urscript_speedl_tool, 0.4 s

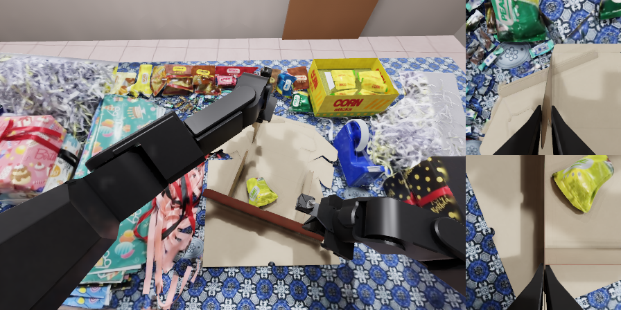R 167 479 92, -41 90 15, 36 1 93, 2. L 71 481 410, 15 94 32, 93 -2 -37, 11. Base. Camera 558, 0 87 50, 100 0 0

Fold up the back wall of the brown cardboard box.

speedl(in_tool([0.000, 0.000, 0.000, 0.00, 0.00, 0.00]), a=5) # right
rq_move(255) # right
speedl(in_tool([0.000, 0.020, -0.002, 0.05, -0.02, 0.03]), a=5) # left
rq_move(255) # left
set_base([0.000, 0.000, 0.000])
